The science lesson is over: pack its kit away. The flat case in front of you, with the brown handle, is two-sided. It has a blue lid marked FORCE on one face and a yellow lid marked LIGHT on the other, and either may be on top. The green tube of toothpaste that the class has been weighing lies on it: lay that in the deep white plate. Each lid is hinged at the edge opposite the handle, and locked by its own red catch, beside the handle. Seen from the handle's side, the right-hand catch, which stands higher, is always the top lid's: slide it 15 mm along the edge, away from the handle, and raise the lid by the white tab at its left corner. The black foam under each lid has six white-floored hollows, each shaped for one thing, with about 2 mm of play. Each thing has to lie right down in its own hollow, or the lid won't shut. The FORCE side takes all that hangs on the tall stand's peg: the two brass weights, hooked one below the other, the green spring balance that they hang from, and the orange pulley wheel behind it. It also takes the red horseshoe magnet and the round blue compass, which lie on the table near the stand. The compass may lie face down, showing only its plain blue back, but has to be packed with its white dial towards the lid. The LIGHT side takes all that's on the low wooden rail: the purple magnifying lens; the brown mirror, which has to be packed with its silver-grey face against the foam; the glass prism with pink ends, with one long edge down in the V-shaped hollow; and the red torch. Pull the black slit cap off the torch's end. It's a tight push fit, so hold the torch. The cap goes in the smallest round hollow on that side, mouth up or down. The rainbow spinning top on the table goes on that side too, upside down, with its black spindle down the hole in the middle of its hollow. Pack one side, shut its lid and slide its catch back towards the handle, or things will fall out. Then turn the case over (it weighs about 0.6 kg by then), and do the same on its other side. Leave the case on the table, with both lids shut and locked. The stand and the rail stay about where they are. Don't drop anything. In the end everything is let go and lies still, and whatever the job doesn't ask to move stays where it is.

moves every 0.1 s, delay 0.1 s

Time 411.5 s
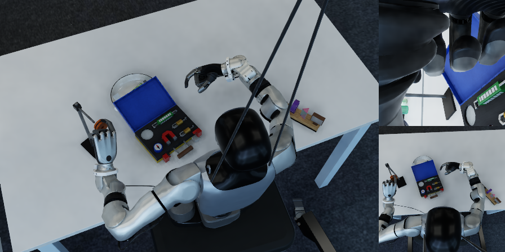C559 R501771452441484421420523556043e563760429 L433765414471532590528413540039e454756339

R476510474508502509500 L518522511493507487490
R478511474507501508500 L517520510493507488490
R478512474507501508500 L517519509491507488490
R477514473508502508500 L516518510490507487490
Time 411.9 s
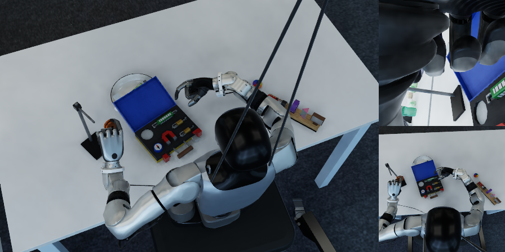C559 R494775443440484421420512559043e564768425 L439771418482542589521413545039e454757341

R479513475507502508500 L515515509491507489490
R478513474508501508500 L514514508490507489490
R477515473508501509500 L514514508488507489490
R479515474507501508500 L513513508489506490490
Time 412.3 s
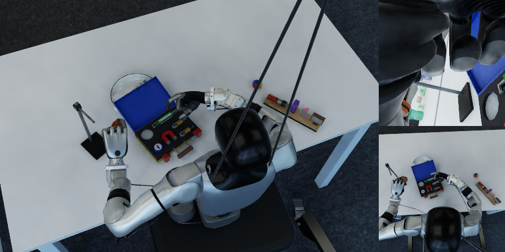C559 R486780434440484422421500561043e563774421 L443777421494553585514417553039e453757342

R488508484505501505500 L514513508488506489490
R495502494503500502500 L515515508485506488490
R498499497 L516515508483507487490
R499500498 L516515508482507486490
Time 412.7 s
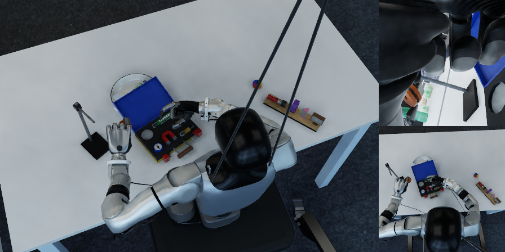C559 R482783430439484422422494562043e561778419 L447781424507566575508425565039e452755344

L515515508482506486490
L514514507481506486490
L512514506481505487490
L511514505480505488490
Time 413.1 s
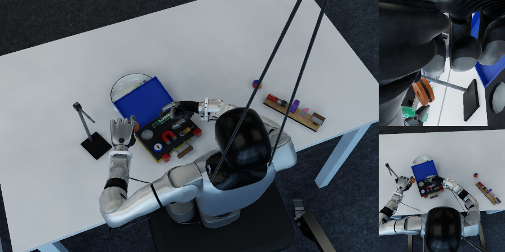C559 R482783429440485422422493562043e560778419 L452785427522578559503439579039e450754347

L511514505481505488490
L511513505480504487490
L511513504480504487490
L511513504480504487490
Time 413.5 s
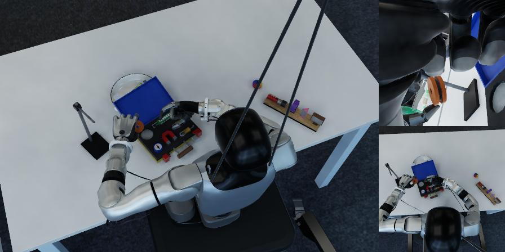C559 R482783429440485422421493561043e560778419 L455789429536585539501458591039e449754352

L510513504480504487490
L510512504480503487490
L510511504481503487490
L510511504481503488490
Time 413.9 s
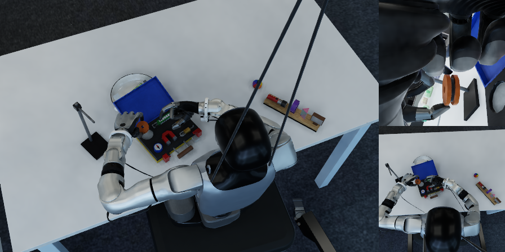C559 R482784429440485422421493561043e560778418 L459793431549585517500480598039e448757358

L509511504482503488490
L507512504483503489490
L503513504488502492490
L501512504494501496490
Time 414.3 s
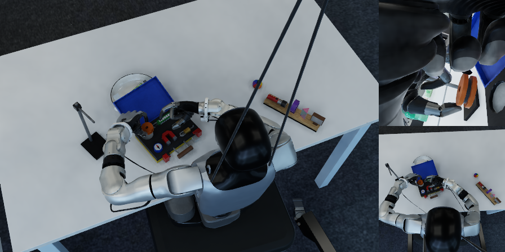C559 R482784429440485422421493562043e560778418 L462797433559581500502499600039e449760364

L499511503497501498490
L499506503
L500505503
L500504503
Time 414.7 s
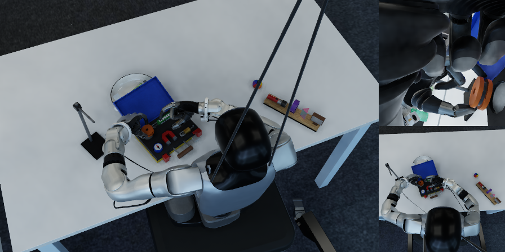C559 R482783429440485422421493562043e560778418 L461802433562578494502506600039e450763368

L501504504
L500504504
L501502504
L501499503
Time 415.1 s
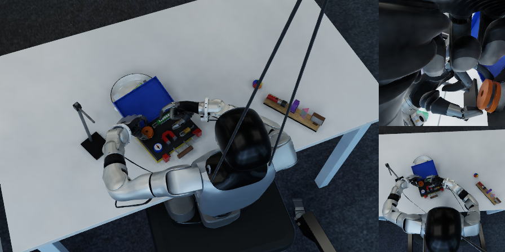C559 R482783429440485422421493562043e560778418 L461805433562578494502506600039e450765369

L502496503
L502495503
L502495503
L502495503
L502496503
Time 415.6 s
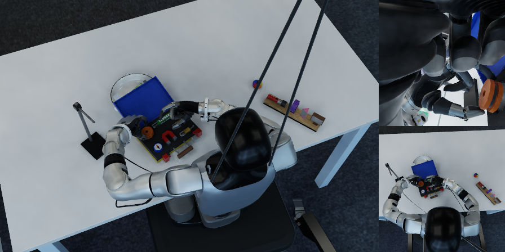C559 R482783429440485422422493562043e560778418 L461805434562578494502506600039e451765369

L501497502
hold
hold
hold
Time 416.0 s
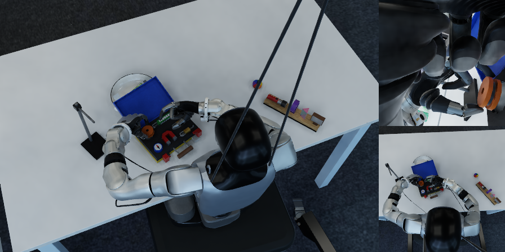C559 R482783429440485422422493562043e560778418 L461805434562578494503505600039e450765369

hold
L499502499
L498504497501500501490
L498505498
L499506497
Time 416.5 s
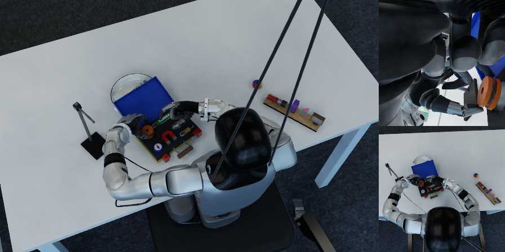C559 R482783429440485422421493562043e560778418 L461805434562578495503504600039e450765369

L499505498
L500505498
L499505499
L498505499
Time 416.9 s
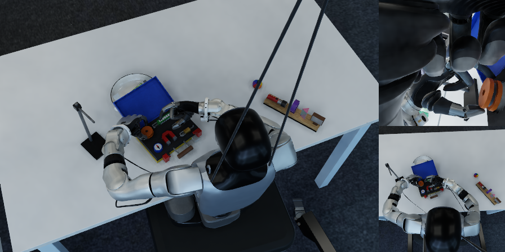C559 R482783429440485422421493562043e560778418 L461805434562579496503503600039e451765369

L497504499
L497502500
L498502500
L498502500
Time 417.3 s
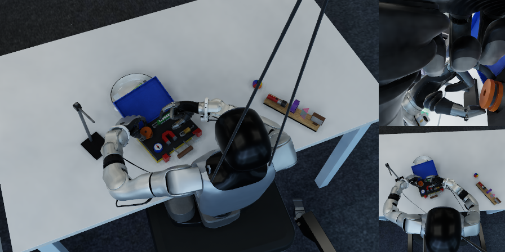C559 R482783429440485422421493562043e560778418 L460806434562578495503503600039e451765369

L499502500
L499502500
L499502499
L499502499
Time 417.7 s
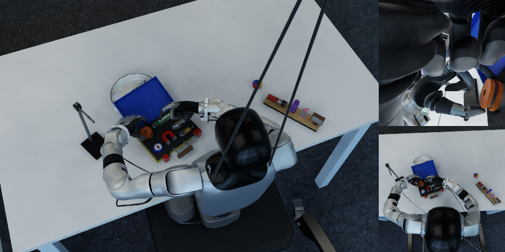C559 R482783429440485422421493562043e560778418 L460806434562578495503503600039e451765370

L499502499
hold
L500501499500501503490
L500502499500502505490
L500502499501503506490
L500502499501504506490
L500501499501504507490
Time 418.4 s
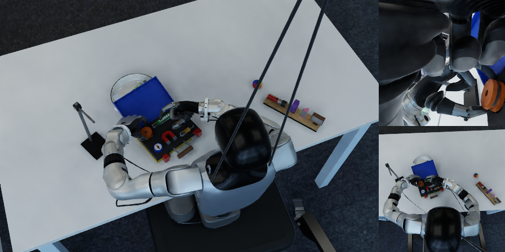C559 R482783429440485422421493562043e560778418 L460807434558581494506503600039e451765370

L500501499500504507490
L500501498500504507490
L500502498500504507490
L500501498500503505490
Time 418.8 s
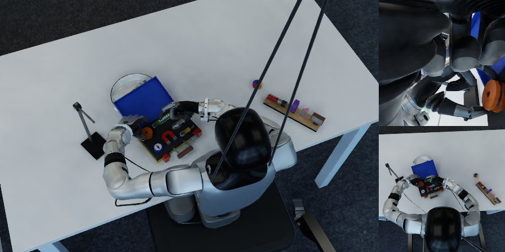C559 R482783429440485422421493562043e560778418 L460807434552585493510502600039e450765370

L500501498500502503490
L500501498
L500501498
L499501498
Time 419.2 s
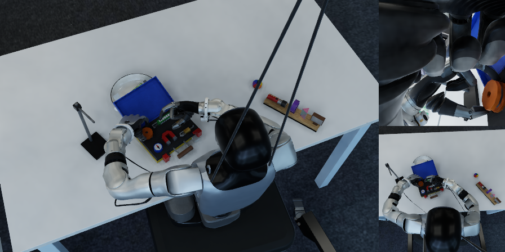C559 R482783429440485422421493562043e560778418 L460807434549587493511502599039e450764370

L499501498
L500501498
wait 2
L500500499499500500519
L500500500499500500519
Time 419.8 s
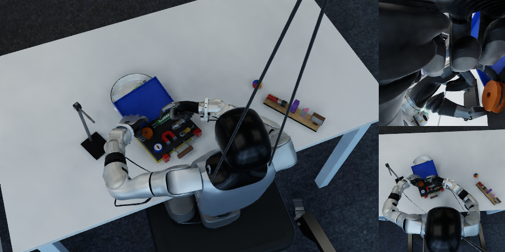C559 R482783429440485422421493562043e560778418 L460807434548587493512502599039e450764369

L500500500499500500516
L501499502
L501498502
L501498502
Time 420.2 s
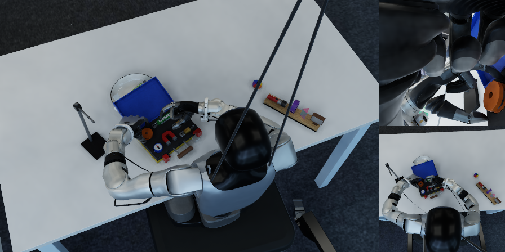C559 R482783429440485422421493562043e560778418 L460807433548588491512504599051e450764369

L501498502
L501499502
L501499502
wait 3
R508502502507499497460 L500495500
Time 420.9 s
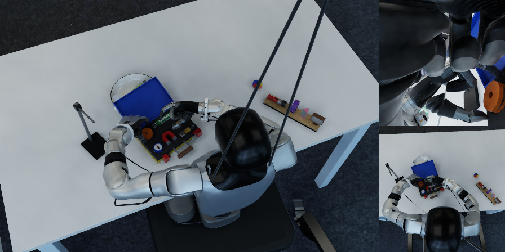C559 R482783429440485422421493562043e561778419 L460807434548587491512503599051e450764370

R515505503514497494460 L500490500
R520507503519495492482 L501486500
R520507503520494491500 L500483500
R520507503520494491500 L501479499501499500500
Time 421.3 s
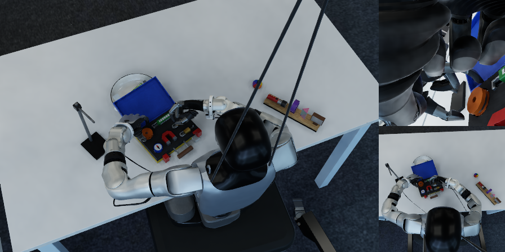C559 R487786431442501419419490558000e565776420 L460805433548587491512504599051e450763369

R520507503520494491500 L502476498501498499500
R521507504519494491500 L500480501502491497500
R521507504520495491500 L497486504502486496500
R521507505520495491500 L493491508502481495500
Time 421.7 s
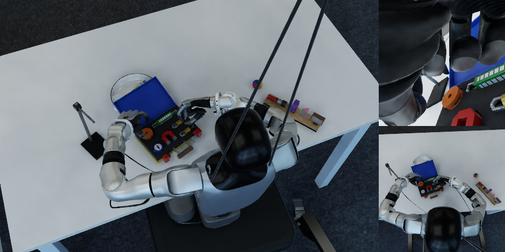C559 R495788432449526418414487549000e570772421 L460798433550586494507503600051e449760367

R521507505520495491500 L489493510502479495500
R521507506520495491500 L488495510502478494488
R522507506520495491500 L488495510502478494488
R522507506520495491500 L488496509502478493494
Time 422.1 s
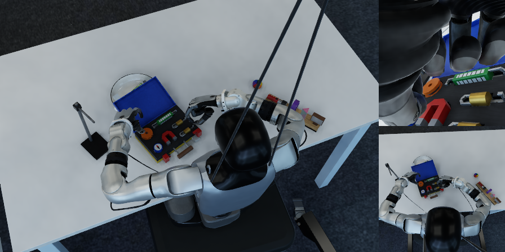C559 R502791433458550424410486540000e576768422 L458796436555583508483502598046e449761365

R522507506520495491500 L487496509502477493500
R521507507520495491500 L486497508503477493500
R521507507521495492500 L486497507503478493500
R521507507521495492500 L485497506503478493500
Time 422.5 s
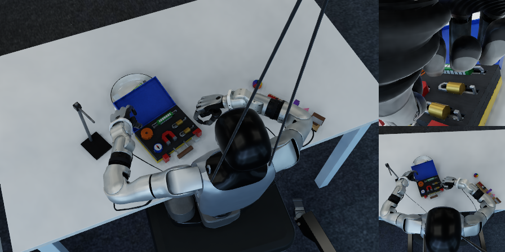C559 R510794435470570435406488531000e581765421 L454795439559577525458503591043e450763366

R522507507521495492500 L485497506502478493500
R522508507520496491500 L485498505502479492500
R522508508520496491500 L485498505503479491500
R514505506513498494500 L485498505504479491500e508515506
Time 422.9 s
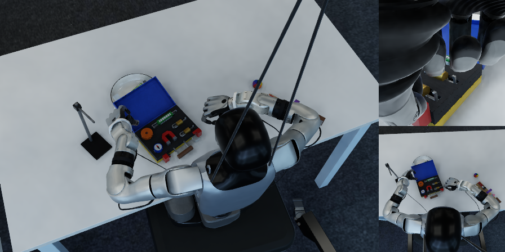C559 R517797436482586453403491522000e585762420 L450795442559570541437508578043e451766368

R508502505507499497500 L483499505503479490500
R503500503 L482500503503480490500
R503500503 L480501502503480490500
R502500503 L483502503503482487500
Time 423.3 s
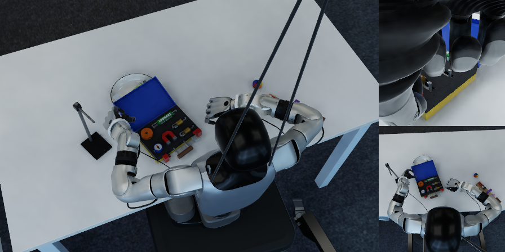C559 R519798437486590459402493518000e587761419 L446796444557560557423515561043e454771370

R502500504 L483504502503483486500
R502500504 L484506501503485484500
R501500503 L486507501503486483500
R501500502 L488508501502489482500
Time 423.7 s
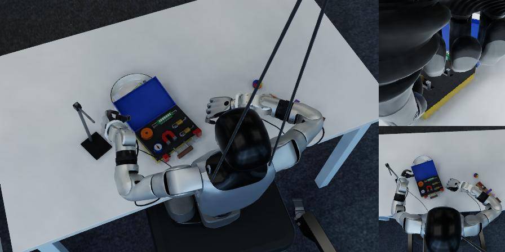C559 R520798437486591460402493518000e587761419 L442798445555547569416529546043e456774373

L489509501501490481500
L492511500500494482500
L496510500499496484500
L497509500499498486500
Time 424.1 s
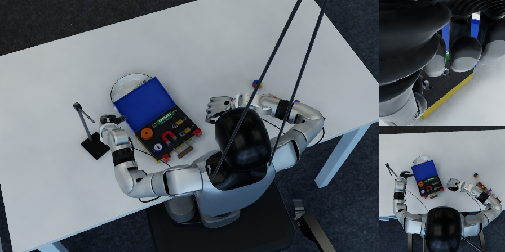C559 R520798437486591460402493519000e587761419 L439801445556535575420548537043e457774375

L499508501499499487500
L500509501499499488500
L501509500498499488500
L501507500498500491500
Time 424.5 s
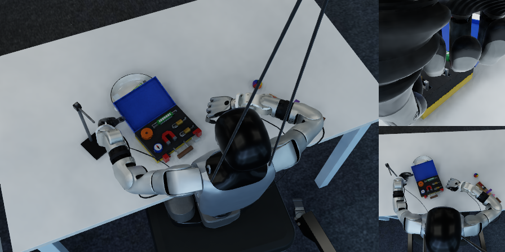C559 R520798437486591460402493519000e587761419 L438804445559526577428561534043e457773378

L501504500499500495500
L501503500
L502501501
hold
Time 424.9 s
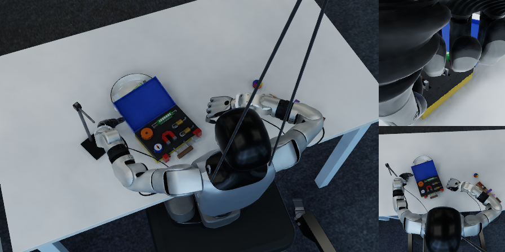C559 R520798437486591460402493519000e587761419 L438805445560523577433566533043e457772379

hold
hold
L507500505500502502500
L512499509500503502500
L515498511500503503500
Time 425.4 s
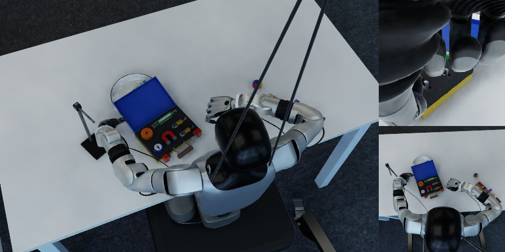C559 R520798438486591460402493519000e587761419 L439805446561522576433566534043e458773380

L513497510500503504500
L510493506501504509500
L506488503503506514500
L505483498505508518500
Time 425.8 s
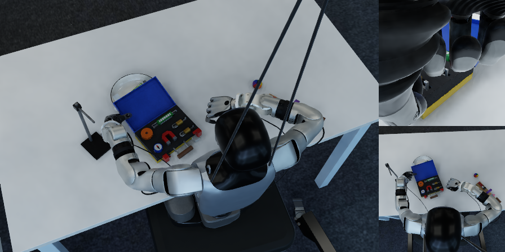C559 R520798438486591460402493519000e587761419 L444803449562525574431562538043e459774380

L504480496506509520500
L505478495508510521500
L507478494509510521500
L509477492510510521500
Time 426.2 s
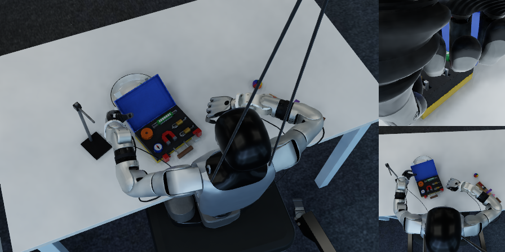C559 R520798438486591460402493519000e587761419 L445798447563534570424543548043e457775375

L511477491510510521500
L514478487511510520500
L516479483512511518500
L519482479513511516500
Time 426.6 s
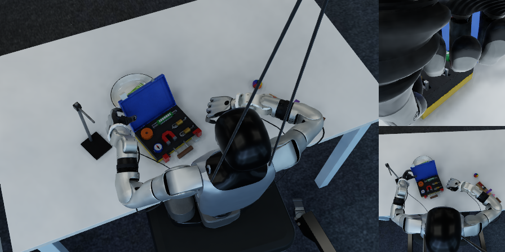C559 R520798438486591460402493519000e587761419 L449793442563542566423520561043e457776366

L520484477513511514500
L520488476514511514500
L519491477514511514500
L517493479517510514500
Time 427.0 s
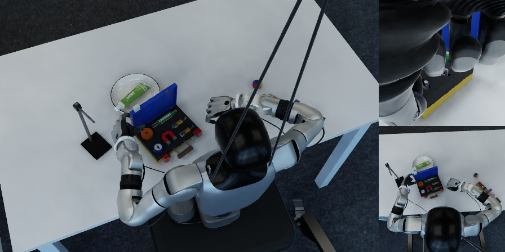C559 R520798438486591460402493519000e587761419 L457791433565543563430500572043e459777353

L514495481518508514500e518505471
L513497483520507514500e521507475
L511500483521506515500
L510508482520504515500
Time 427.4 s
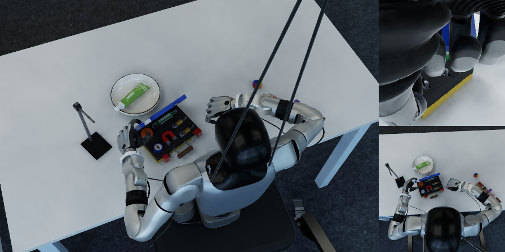C559 R520798438486591460402493519000e587761419 L462790427566539565438478576043e464778344

L512514481519504514500
L513522481515503510500
L513527482511503508500
L510528485506502504500
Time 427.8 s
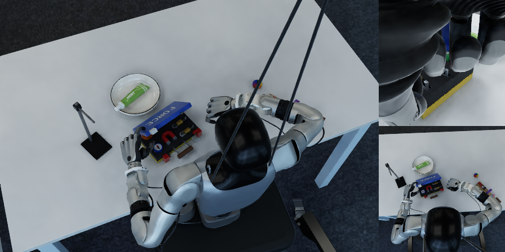C559 R520798438486591460402493519000e587761419 L465794422562532572447449568043e470781340

L507528488502501502500
L503521491
L501517492
L499513492
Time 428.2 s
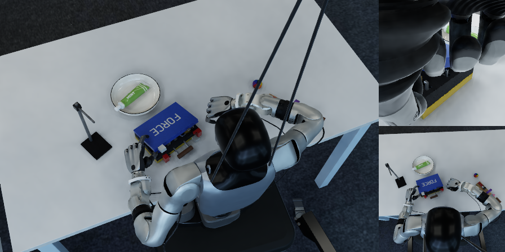C559 R520798438486591460402493519000e587761419 L467801419562531572450444566043e472782341

L498512492
L496510491
L495508490
L493506490
